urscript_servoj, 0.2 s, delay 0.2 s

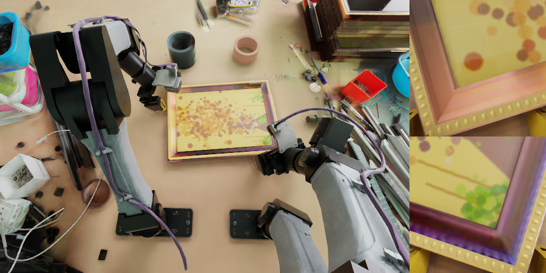R joints -27 62 21 -33 -22 -47, 193 -180 14, 40 21 -89, 41 -91 -3, 77. L joints 11 128 94 -67 27 115, 383 150 13, -9 -47 -88, -98 18 0, 78. Camera 34 13 570, 35 2 -94, 2 -100 -1
servoj([-0.4636, 1.0752, 0.3737, -0.5780, -0.3763, -0.8221]) # right
rq_move(43) # right
servoj([0.1958, 2.2385, 1.6383, -1.1697, 0.4658, 1.9988]) # left
rq_move(42) # left

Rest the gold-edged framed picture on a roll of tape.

servoj([-0.4275, 1.0403, 0.3705, -0.6039, -0.3316, -0.7744]) # right
rq_move(44) # right
servoj([0.1885, 2.2385, 1.6429, -1.1711, 0.4527, 2.0030]) # left
rq_move(43) # left
